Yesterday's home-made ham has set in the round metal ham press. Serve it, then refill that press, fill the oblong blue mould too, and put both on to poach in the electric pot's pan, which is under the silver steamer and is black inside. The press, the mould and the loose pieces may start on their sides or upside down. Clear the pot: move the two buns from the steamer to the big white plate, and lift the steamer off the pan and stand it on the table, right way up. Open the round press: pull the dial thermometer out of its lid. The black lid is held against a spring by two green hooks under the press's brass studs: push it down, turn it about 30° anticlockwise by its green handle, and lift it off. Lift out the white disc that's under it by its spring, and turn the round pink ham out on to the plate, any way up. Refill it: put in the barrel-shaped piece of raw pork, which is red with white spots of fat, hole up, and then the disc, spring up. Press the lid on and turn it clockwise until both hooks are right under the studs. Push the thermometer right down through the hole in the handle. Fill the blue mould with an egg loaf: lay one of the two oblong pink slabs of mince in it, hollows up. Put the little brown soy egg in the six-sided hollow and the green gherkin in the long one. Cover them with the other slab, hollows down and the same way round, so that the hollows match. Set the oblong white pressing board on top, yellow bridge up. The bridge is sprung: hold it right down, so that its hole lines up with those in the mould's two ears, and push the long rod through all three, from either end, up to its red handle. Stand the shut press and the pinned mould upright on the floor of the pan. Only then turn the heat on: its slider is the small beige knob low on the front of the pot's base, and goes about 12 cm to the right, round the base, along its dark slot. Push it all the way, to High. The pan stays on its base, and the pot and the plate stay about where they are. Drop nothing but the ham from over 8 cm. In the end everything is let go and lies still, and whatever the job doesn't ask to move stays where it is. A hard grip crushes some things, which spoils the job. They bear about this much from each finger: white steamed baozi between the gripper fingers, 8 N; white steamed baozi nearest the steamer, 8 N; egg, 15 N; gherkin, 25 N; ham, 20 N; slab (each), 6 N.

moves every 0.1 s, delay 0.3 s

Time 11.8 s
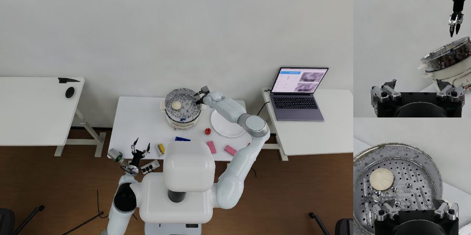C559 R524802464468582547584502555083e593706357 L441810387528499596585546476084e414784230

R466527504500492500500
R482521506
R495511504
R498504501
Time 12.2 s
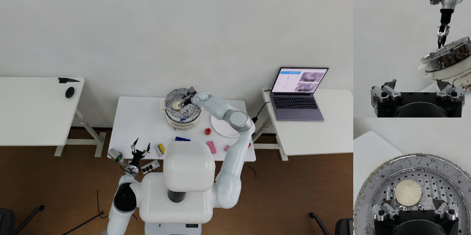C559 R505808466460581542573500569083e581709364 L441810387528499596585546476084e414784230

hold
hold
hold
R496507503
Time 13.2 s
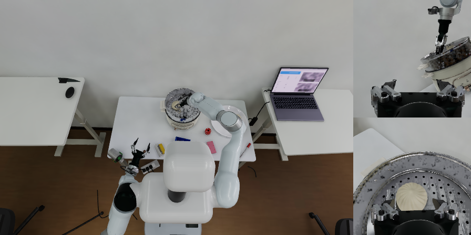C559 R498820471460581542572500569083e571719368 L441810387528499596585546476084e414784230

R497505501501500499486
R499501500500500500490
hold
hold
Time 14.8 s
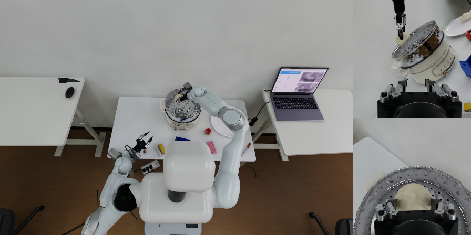C559 R507801472464582545578499563071e577708365 L454809400548537580551563441036e391785256

R573495502500514501500 L519490525492512516500
R573497502500514500500 L518491525492512516500
R572497501500513500500 L519490525492513516500
R571497501500513500500 L518491526492513516500
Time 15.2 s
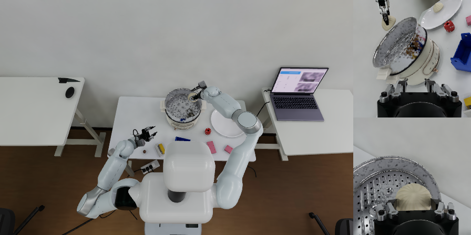C559 R531798473472581551587499549070e590705358 L461806407551556566527562426037e382784280

R572497501501514501500 L519490526492512516500
R571499501501514501500e519497485 L518491526491512516500
R572501501500514500500e515498487 L519491526491512516500
R567514503500515499500 L518492527492512516500
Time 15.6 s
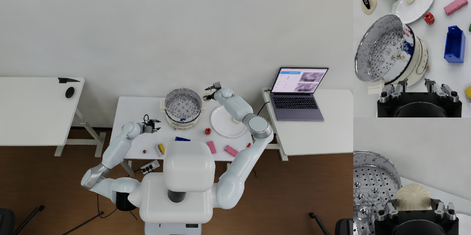C559 R559797474482582555595499532070e601705352 L469804415546575547497554416037e383778312

R561527503501517500500 L518493525491512516500e528453564
R545551498500515500500 L516493525490512516500e528442560
R532563497499514500500 L513493526491512517500
R521570496498513501500 L514494526491511517500
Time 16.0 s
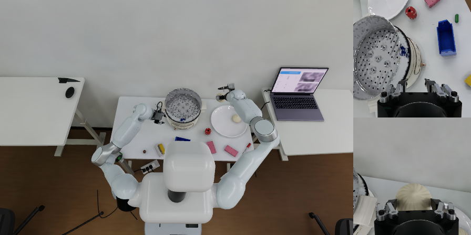C559 R588802475496581559600499509070e606708348 L479802425532591525467536413036e397763344

R516570497499512500500 L512494526491511518500e550419543
R515570497499513500500 L509495526492510517500
R514571497498513500500 L505497527494509516500
R511562498499510500500e478552508 L500506517497504510500
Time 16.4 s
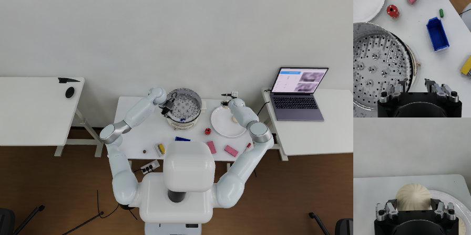C559 R601827475507580559599499489070e603722351 L488800433514599506444513418036e413739363

R508554498499507500500e479548504 L493512511500500505500e518485503
R504541497499505501500 L493511504e505489501
R501531497 L495503503
R497516500 L499498502
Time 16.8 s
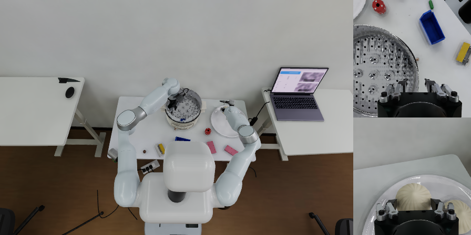C559 R606850475516581557597499474070e596739355 L491801439501600500436501423036e431722371

R499508500
R499501501500500500513 Le503488500
R499500500500500500513 Le504485500
R499500500500500500509 L496499502
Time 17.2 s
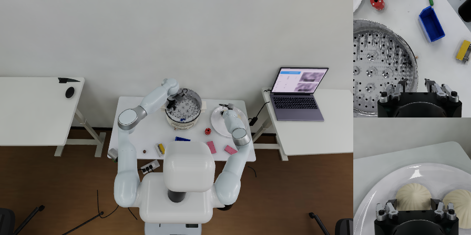C559 R607858474517581556596499473070e591747356 L490802440500600500436500423036e432719371

hold
L501501499
hold
hold
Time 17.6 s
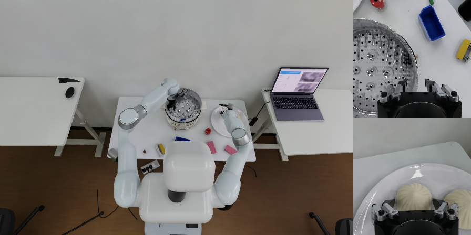C559 R607859475517581556596499473082e591748356 L490802440499600501436500423036e432717371

hold
hold
hold
hold
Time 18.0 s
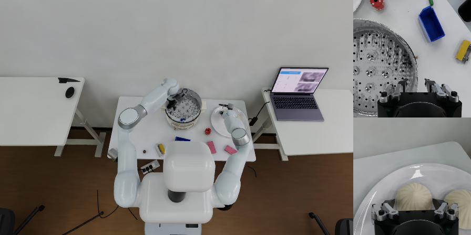C559 R607859475517581556596499473082e591747356 L490802440499600500436500423036e432716371

R499493495 L500509500
R498486491 L499518501
R498472484 L498532499500499501500
R499462478 L498541499
R500457467 L499537497
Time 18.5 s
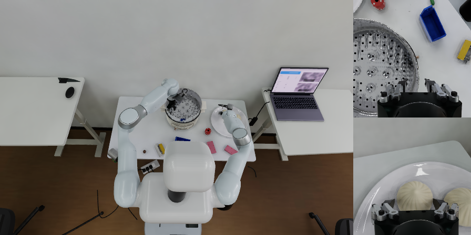C559 R605858473517582555596498473082e593745355 L490804440500600501436501423036e433717371

R502456459 L498529498e507510501
R505457450e551473451 L499514500499500500463e505501501
R506457446e549480443 L498505500499500501463
R506459443 L499500501500500500476
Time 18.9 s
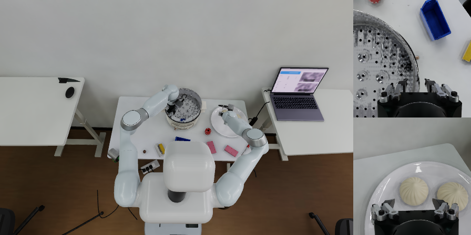C559 R602843460517582555596498473082e610731344 L490819440500600501437501422036e434723371

R505459442 L500500500501500500492
R504461447 L500500500500500500492
R505464451 L500500500500500500492
R505474465e517502455
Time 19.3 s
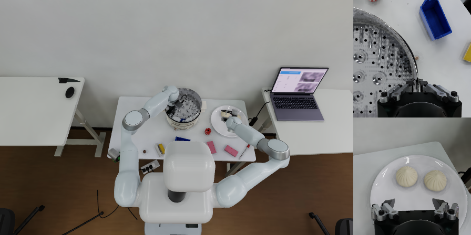C559 R602829440517582555596498473082e624723327 L489820440499600500437500422008e435723371

R504482478e510505468
R503493488
R502500494 Le502495500
R502501498 Le502495500
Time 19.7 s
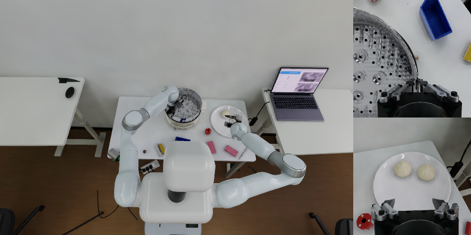C559 R602816424517581556596499473082e633721308 L489820440499600501437500422008e435723371

R501501499
R501501499
hold
hold
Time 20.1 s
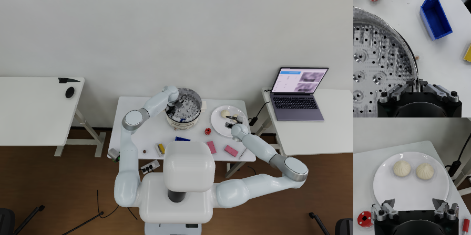C559 R603815422517581556596499473082e634722305 L489820440499600501437500422008e435722371

L501495500504500497492
L501490500507500494492
L501480499506500495492
L501474499503500497493
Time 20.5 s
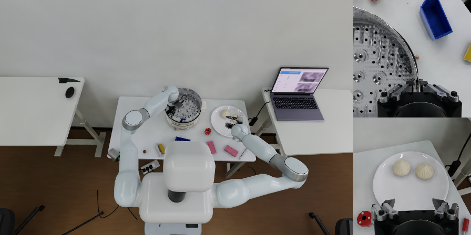C559 R603815422517581556596499473082e634722305 L489820440500600502437501422008e434722371

L503466503
L500462504502499499493
L485462504502492500493
L471463503501486500493
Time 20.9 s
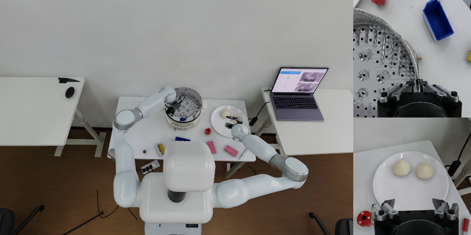C559 R603815422517581556596499473082e634722305 L489813439505600507437509423008e425717370

L454476504501484500493
L448488504501484499493
L445496502500484499493
L445497502501485500493
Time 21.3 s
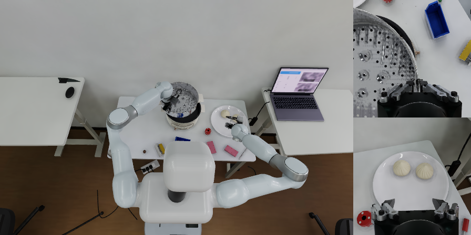C559 R603815422517581556596499473082e634722305 L479799440503600509450510414008e417710366

L445496502501485500493
L445497502501485500493
L445502502501484500493
L446508503501483500493
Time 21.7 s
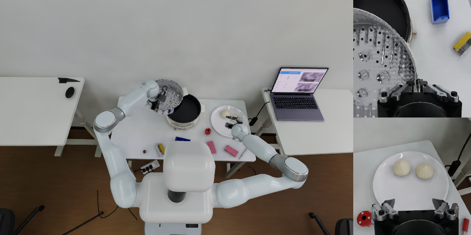C559 R603815422517581556596499473082e634722305 L459799440502600509467509406008e404709361

L456524502501481500493
L465538501500480500493
L480550499499482500493
L489553500500483500493
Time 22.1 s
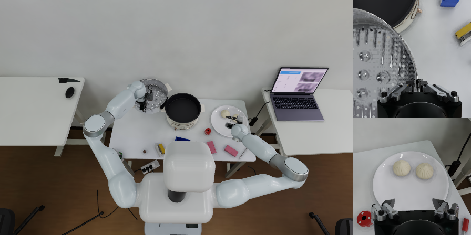C559 R603815422517581556596499473082e634722305 L437802441499599511490510401008e395711356

L496554500500485500493
L498554501500485500493
L497551501501486500493
L495548501500487500493
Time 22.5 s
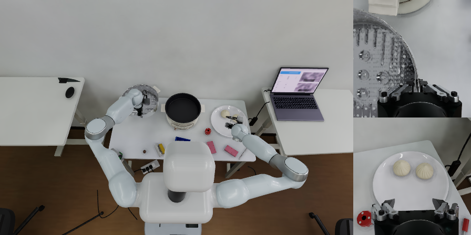C559 R603815422517581556596499473082e634722305 L430822440497599510516510402008e393721356

L496536501500492500493e511519505
L497526502501496500493
L495521504
L496523502
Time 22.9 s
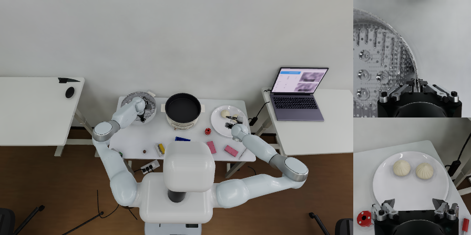C559 R603815422517581556596499473082e634722305 L430843440495600509533510406008e397733358

L498515502
L498506502
L497499505501499500527e504494504
L497498504500499500527e504492504
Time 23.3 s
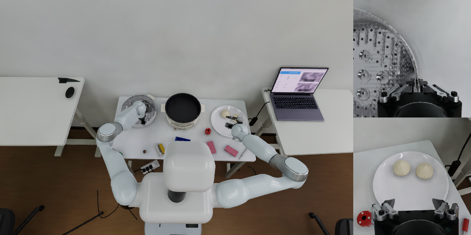C559 R603815422517581556596499473082e634722305 L430854440495600509535510407008e400738359

L496498502500500501521
L496500500500499501505
L497501499
L497501499
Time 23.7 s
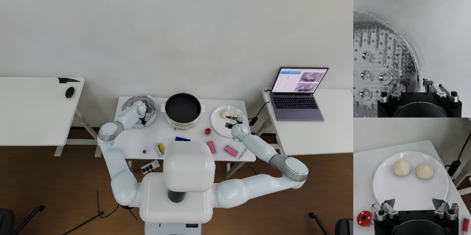C559 R603815422517581556596499473082e634722305 L430853441495599509535510407031e402738360

hold
hold
L499492499
L500484498
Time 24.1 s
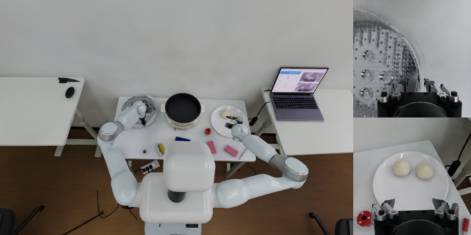C559 R603815422517581556596499473082e634722305 L430853441495599509535511407033e401737360

L502470499
L503461497
L494463486500506501540
L487470474500511503540
L475485459499517505538e469469477
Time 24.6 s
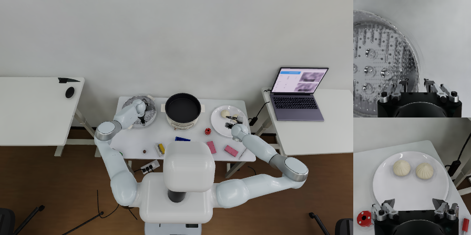C559 R603815422517581556596499473082e634722305 L429845440495599509536510407033e398732358

L472495451498521505519e468471472
L466501446497521506508
L468501445497521506500
L470500446498522505500
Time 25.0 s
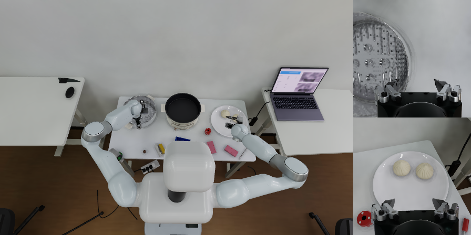C559 R603815422517581556596499473082e634722305 L419835426490599510514511402081e385720349

L470500446498522505500
L469500446497521506500
L470500446497520505500
L470500447498520505500e473504444
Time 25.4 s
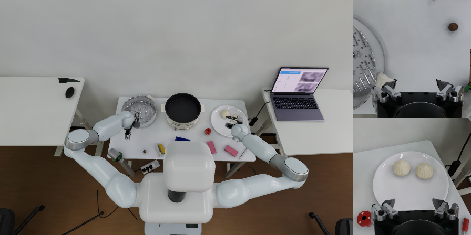C559 R603815422517581556596499473082e634722305 L403836405484598512482509402082e372713333

L469500446498521505500e474511436
L474503451498519504500
L476504457498516504500
L487509476499509502500
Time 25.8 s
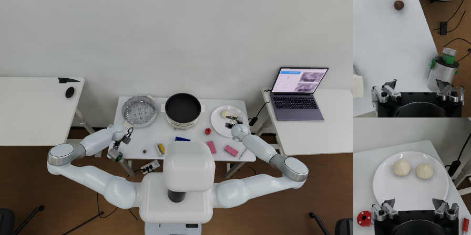C559 R603815422517581556596499473082e634722305 L390836386479597514456504410082e363712316

L496514494
L499508502
L497503499
hold
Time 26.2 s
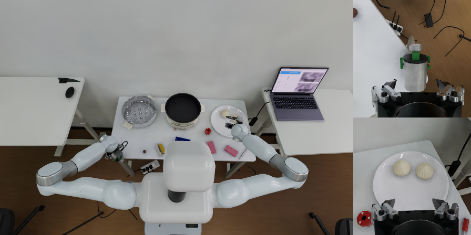C559 R603815422517581556596499473082e634722305 L382839374478596517440501420082e357717298

hold
L497506501499500499500
L495512502498500498500
L493521503498500498500
L491528504
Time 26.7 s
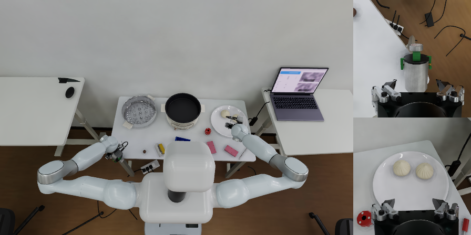C559 R603815422517581556596499473082e634722305 L382841374479596516440500420082e358716301

L490531501
L491531501
L493524501
L495516500e502508509
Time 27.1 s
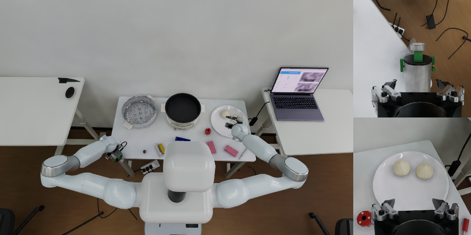C559 R603815422517581556596499473082e634722305 L380849375481597515440501420082e359716306

L497508501499500500460e500506502
L499503501499500499460
L499500501500500500460
L500500500500500500460
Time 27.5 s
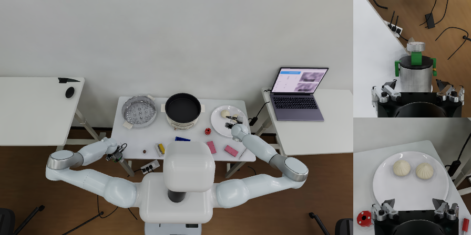C559 R603815422517581556596499473082e634722305 L377858376481597514440500420072e361718313

L500500501500500500460
L500500501500500500460
L500491500
L500483500
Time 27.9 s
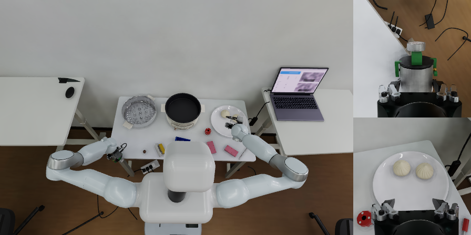C559 R603815422517581556596499473082e634722305 L377858376481597514440500420064e361718313

L507469506501499497490
L513459510501498495490
L534466525501492485490
L554478535501487475490
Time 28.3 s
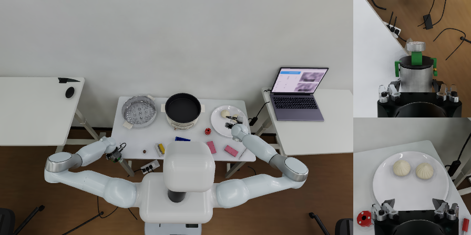C559 R603815422517581556596499473082e634722305 L377854374481597512440499420064e360718310

L555487540501486474490e504505518
L551493537500485475490e505510520
L554498534499485475490
L554499535499486475490
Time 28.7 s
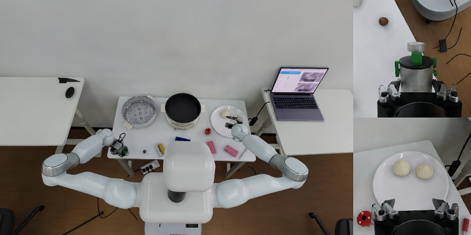C559 R603815422517581556596499473082e634722305 L397842384511599510457514411064e360717310

L554499535499486474490
L553499534499485474490
L554500534499485474490e510528520
L555500533499486474490e511534518
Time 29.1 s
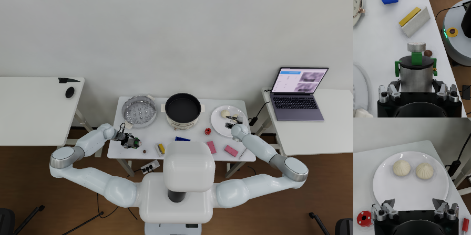C559 R603815422517581556596499473082e634722305 L418842396541590513481522404064e363721318

L556500533499485474490
L556500533499485474490
L556503532499486473490
L555507532499486473490
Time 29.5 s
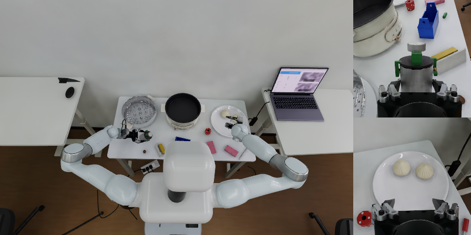C559 R603815422517581556596499473082e634722305 L444842411571565525516519403064e369735328

L548516528499487476490e531559510
L542521525499488479490e535564503
L522524516500492487490
L505524508501496496490
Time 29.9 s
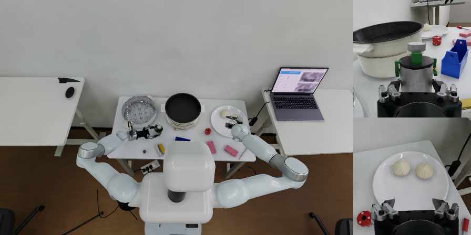C559 R603815422517581556596499473082e634722305 L465844421584539538538508408064e378750335

L495513507
L498502505e504511494
L500500503500500499516e501510492
L499499502500499499516
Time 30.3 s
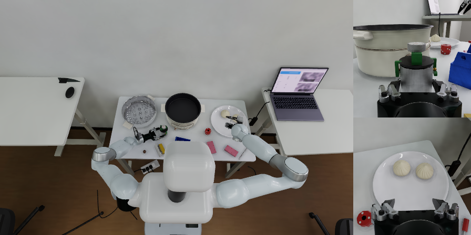C559 R603815422517581556596499473082e634722305 L473854426585527545547501412064e388767336

L500500502500500500514
L501500500500500500505
hold
hold
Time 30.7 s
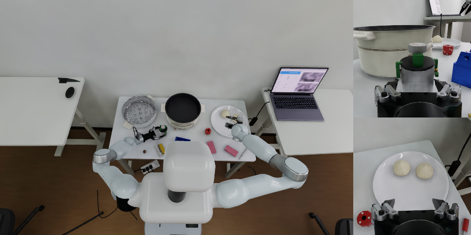C559 R603815422517581556596499473082e634722305 L473854426585527545547501412077e389770334

hold
hold
R499488500501499500500 L493498496
R498475500502498500500 L487496493
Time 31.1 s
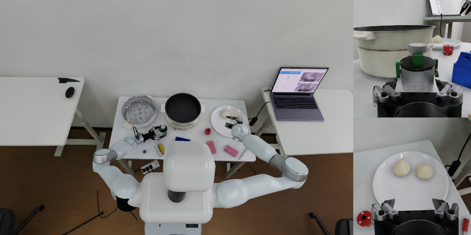C559 R603815422517581556596499473082e634722305 L473854427585526546547501412080e388769334

R495450502504498500500 L476493487
R492434502506497500500 L470490483
R472435502508496501500 L466485482e475493472
R457446498508496500500 L468480483e475492469
R438468495507494500500 L469465487
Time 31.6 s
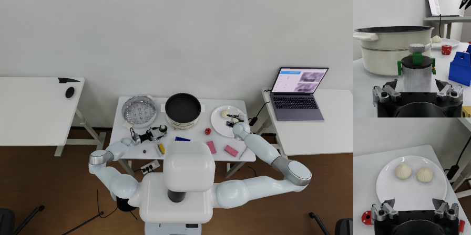C559 R602803421516580558597499476082e635721301 L466852423585527546547501412080e384767330

R428485494506494500500 L470455489
R423497491504493500500e490504539 L470447491
R421502491504493500500e486508547 L472446491e477471470
R421506490504494500500 L474451491e481476471
